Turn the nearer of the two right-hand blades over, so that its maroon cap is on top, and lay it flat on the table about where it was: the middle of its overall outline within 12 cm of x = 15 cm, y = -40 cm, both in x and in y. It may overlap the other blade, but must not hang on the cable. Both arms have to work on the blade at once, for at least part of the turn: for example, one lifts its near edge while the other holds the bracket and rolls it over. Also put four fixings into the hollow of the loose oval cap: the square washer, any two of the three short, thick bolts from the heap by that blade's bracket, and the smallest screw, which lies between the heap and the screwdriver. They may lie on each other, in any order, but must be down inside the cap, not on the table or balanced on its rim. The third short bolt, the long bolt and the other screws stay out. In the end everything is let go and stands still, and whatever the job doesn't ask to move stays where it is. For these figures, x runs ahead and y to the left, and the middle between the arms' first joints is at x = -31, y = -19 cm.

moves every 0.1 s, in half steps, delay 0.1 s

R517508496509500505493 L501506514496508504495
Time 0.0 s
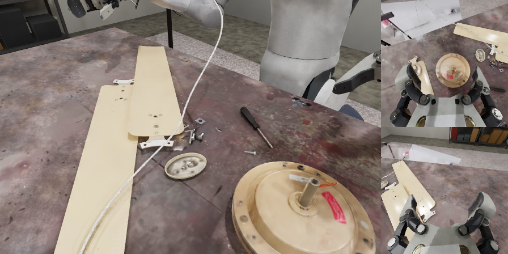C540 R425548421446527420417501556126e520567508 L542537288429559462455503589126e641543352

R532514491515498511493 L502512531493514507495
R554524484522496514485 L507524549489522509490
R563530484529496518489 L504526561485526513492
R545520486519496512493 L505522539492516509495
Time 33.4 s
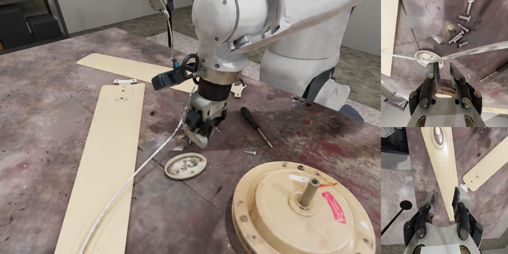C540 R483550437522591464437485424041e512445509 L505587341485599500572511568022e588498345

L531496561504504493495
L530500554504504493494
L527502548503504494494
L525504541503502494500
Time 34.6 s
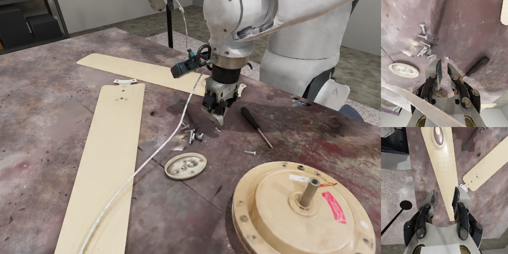C540 R483550437522591464437485424041e512445509 L514590359493600505575502567012e591497343

L506514508503500497500
L504510504
L501504501
hold
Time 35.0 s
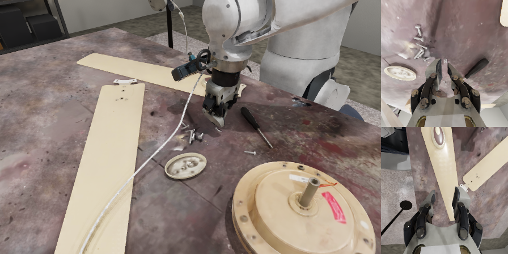C540 R483550437522591464437485424041e512445509 L515592360494600505575501567012e590498344

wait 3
L501508501
L501514501
L503512500
L503512500
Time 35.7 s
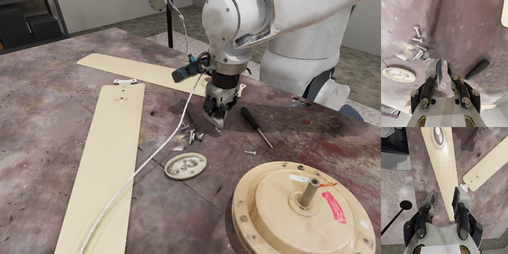C540 R483550437522591464437485424041e512445509 L515593361494600506575500566012e590499344

L500514500
L500512500
L500510500
L500508497
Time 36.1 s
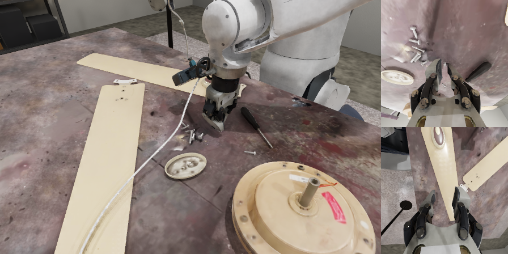C540 R483550437522591464437485424041e512445509 L515595361494600506575500566012e590500344

L501508499
L501508499
L500508500
L500508500
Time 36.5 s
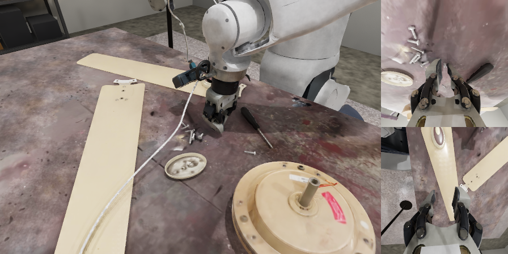C540 R483550437522591464437485424041e512445509 L515597361494600506575500566011e590501344

L500500500
L500500500
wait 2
L501500499500500500489
L501500499500500500489
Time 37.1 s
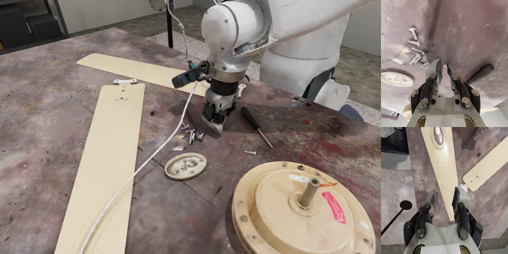C540 R483550437522591464437485424041e512445509 L515597361494600506575500566008e589501345

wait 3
L500494500
L500486500
L500468500
L499454499
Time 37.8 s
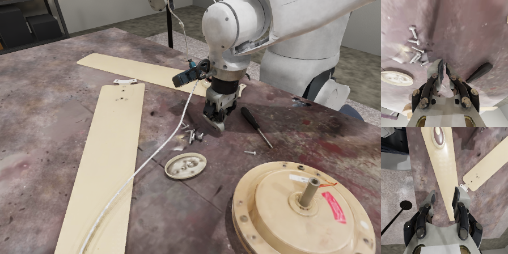C540 R483550437522591464437485424041e512445509 L515595361495600506575500567004e590500344

L496466499
L496486499
hold
hold
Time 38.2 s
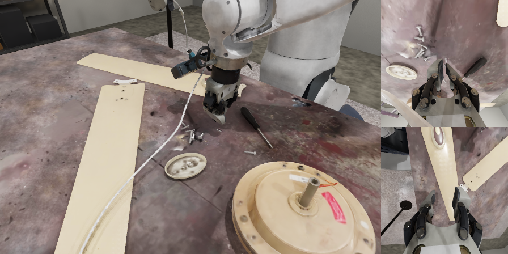C540 R483550437522591464437485424041e512445509 L515590361494600506575500566004e590498343

L492490488497496503496
L483482474497494506496
L469486453496492507496
L460494440495490509496
L466500454496492507496
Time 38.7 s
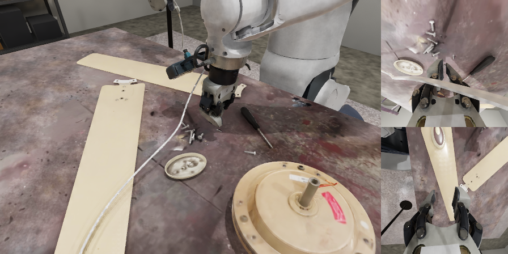C540 R483550437522591464437485424041e512445509 L511588354490599504572505569004e590497344

L468502455497492506496
L462502447496490507496
L463500445496490507496
L469504451496492507496
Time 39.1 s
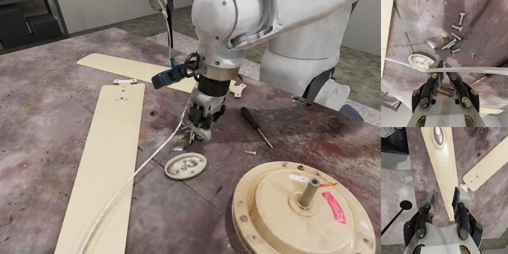C540 R483550437522591464437485424041e512445509 L504588344485599500567510573004e587499346

L472506456497494506496
L477506463499494504496
L480504468499494504496
L486504479
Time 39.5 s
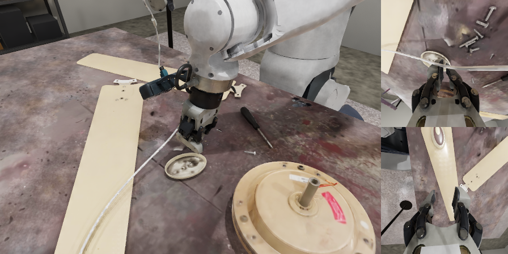C540 R483550437522591464437485424041e512445509 L499589336482598498564513576004e584502349

L492510485497496503496
L497514489
L499514489
L498512490
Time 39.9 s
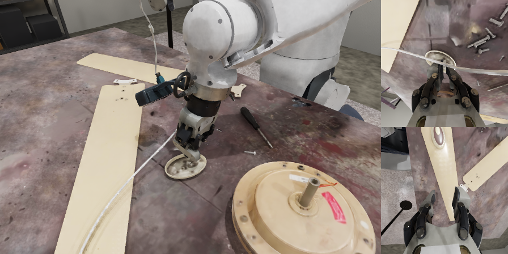C540 R483550437522591464437485424041e512445509 L497591332480598497562515577004e583503350

L498512490
L500514492499498501496
L500510492
L500506497
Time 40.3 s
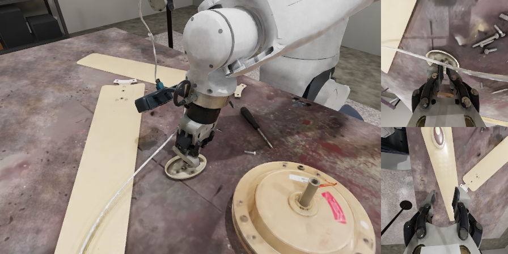C540 R483550437522591464437485424041e512445509 L497593331479598496561516577004e582505351

hold
hold
hold
L500500500500500500514
L500500500500500500511
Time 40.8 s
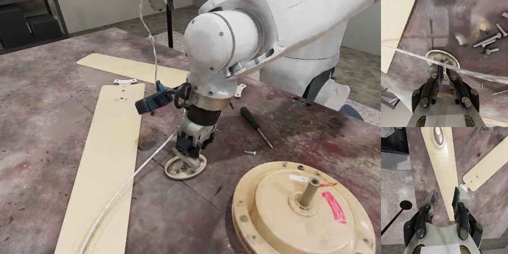C540 R483550437522591464437485424041e512445509 L497594330479598496561516577005e582505351

L499500499500500500508
hold
hold
hold
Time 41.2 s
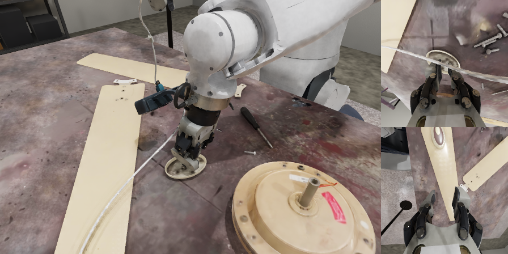C540 R483550437522591464437485424041e512445509 L497594330479598496561516577013e582505351

L501480511501502499500
L498458523501506496500
L491460546503508494500
L489474563504508493500
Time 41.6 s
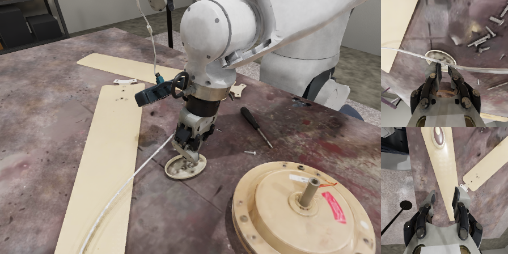C540 R483550437522591464437485424041e512445509 L497590333482598497563514576013e582503351

L491488570504508493500
L489490569503508494500
L489492571503508494500
L490494574504510496500
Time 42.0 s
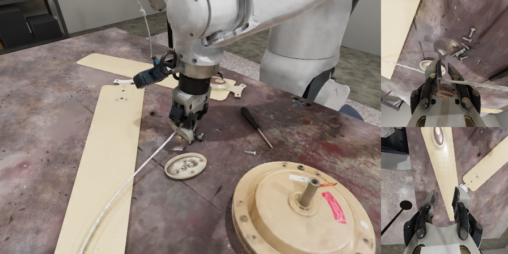C540 R483550437522591464437485424041e512445509 L496587346487599500568509573013e579501354

L489496569504510496500
L492498560503508494500
L491500551503506494500
L495500538
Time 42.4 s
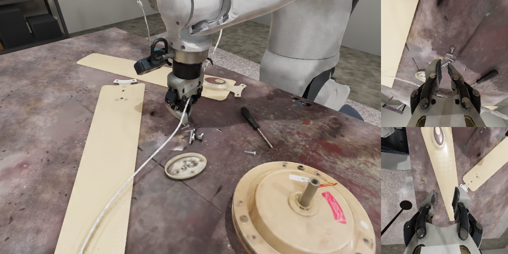C540 R483550437522591464437485424041e512445509 L494587360491600503572504569013e575501357

L497500524501502499500
L498508517501504499500
L498514514
L499516510500502497500
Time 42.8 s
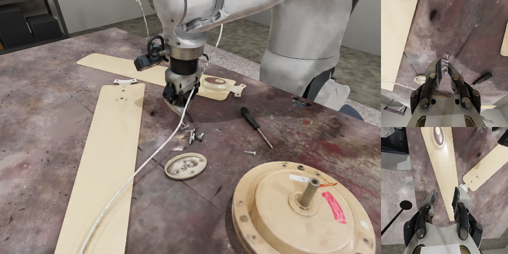C540 R483550437522591464437485424041e512445509 L493588365493600504574502567013e573502360

L499514507
L499512507500500497500
L500512506501502499500
L502514507
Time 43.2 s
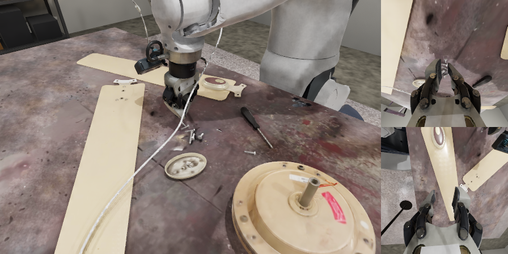C540 R483550437522591464437485424041e512445509 L493591367494600505575501567013e572504362

L500510503
L500504503
hold
hold
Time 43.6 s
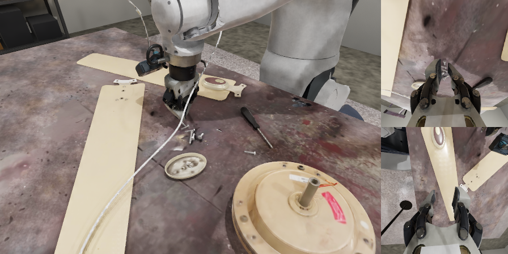C540 R483550437522591464437485424041e512445509 L493592367494600505575501566013e572505363

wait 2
L500504500
L500510500
L501512501
L501514501
L500514500
L501512501
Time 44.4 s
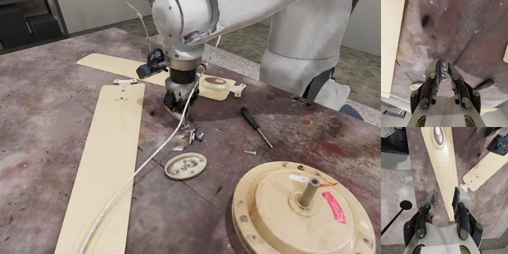C540 R483550437522591464437485424041e512445509 L493594367494600505575501566013e572506363

L500510503
L499508501
L499508501
L500508500
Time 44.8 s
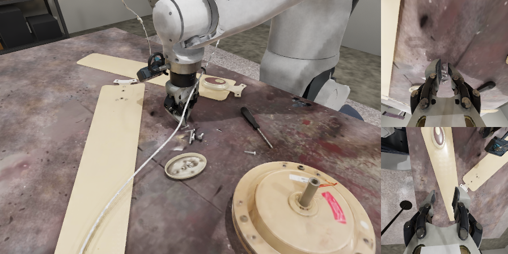C540 R483550437522591464437485424041e512445509 L493596367494600505575501566013e571507364

L501508501
L501506501
L500500500
hold
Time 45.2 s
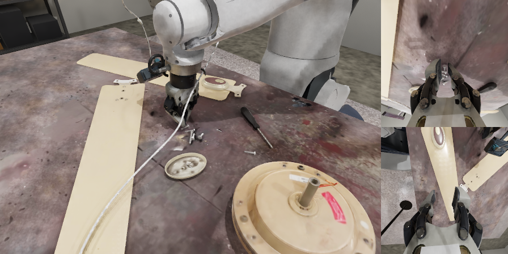C540 R483550437522591464437485424041e512445509 L493597367494600505575501566013e571507365

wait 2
L500500500500500500486
L500500500500500500486
L500500500500500500493
L500500500500500500494
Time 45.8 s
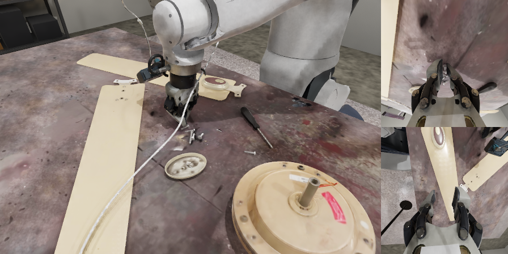C540 R483550437522591464437485424041e512445509 L493597367494600505575501566007e571507365

L500500500500500500494
L500494500
L500486500
L500468500
L499454499
L496466499
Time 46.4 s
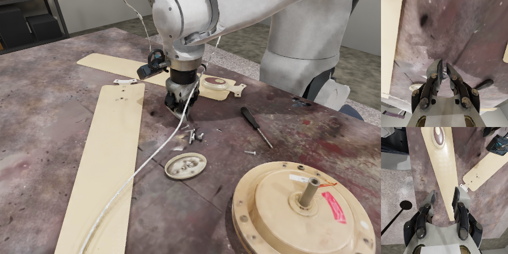C540 R483550437522591464437485424041e512445509 L494593368495600505575500566007e572506363

L496486499
hold
hold
L498492490502500507494
L496484480502502513494
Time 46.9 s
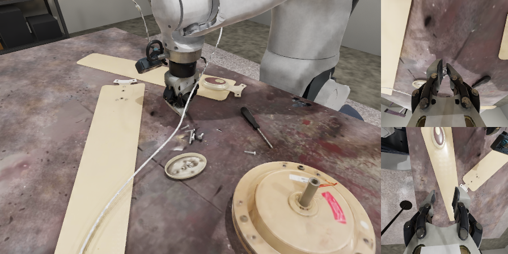C540 R483550437522591464437485424041e512445509 L493590367494600505575501566007e573503361

L495486452502502518494
L491492438503502524494
L497498444502500518494
L497500446502500515494
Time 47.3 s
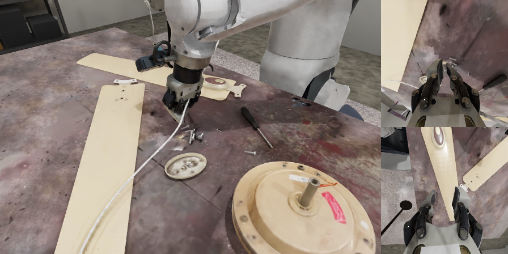C540 R483550437522591464437485424041e512445509 L492588358480598507575511565007e579502353

L493502439504502520494
L496502424502500521494
L500502449503500511494
L499504456503500511494
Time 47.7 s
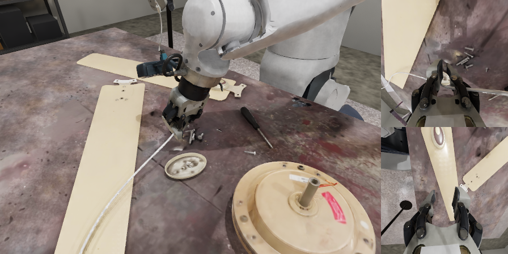C540 R483550437522591464437485424041e512445509 L490588346467594509574520564007e585503348

L495504452502502515494
L498506442501498514494
L499506453501498511494
L500506470502500507494
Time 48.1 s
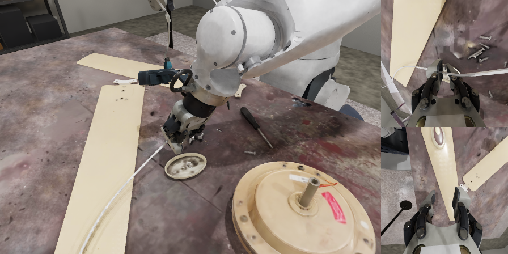C540 R483550437522591464437485424041e512445509 L489588337458590511572526564007e587504347

L505510477500500506494
L505514480
L506516484502500504494
L504514487
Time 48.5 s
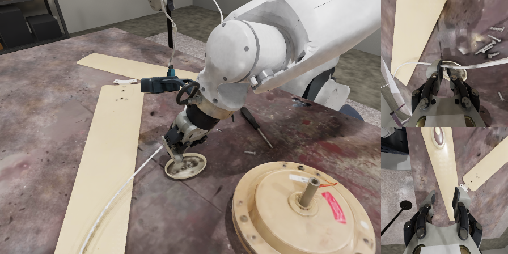C540 R483550437522591464437485424041e512445509 L489590333455588511572529564007e588506346

L505514488500500503494e497498500
L504514487e496496502
L504512487499500501494
L501508490
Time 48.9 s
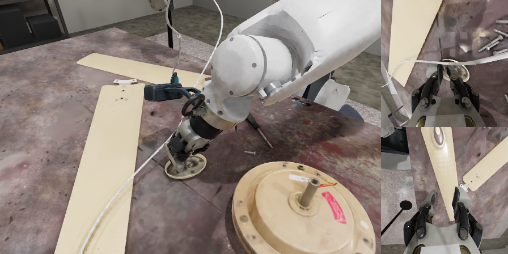C540 R483550437522591464437485424041e512445509 L490592330453587512571530564007e588506346

L504506496
hold
hold
hold
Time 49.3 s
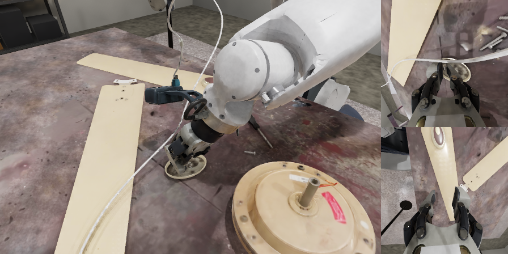C540 R483550437522591464437485424041e512445509 L490593330452587512571530564007e588507346

hold
L499500499499500501514
L499500499499500501511
L500500500500500500508
hold
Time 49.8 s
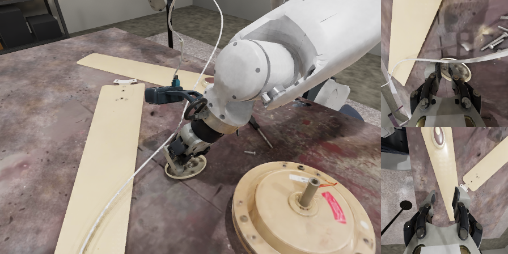C540 R483550437522591464437485424041e512445509 L490593330452587511570531564016e588507346

hold
hold
L502484507503494497500
L504466514504486496500
L500460527505478494500
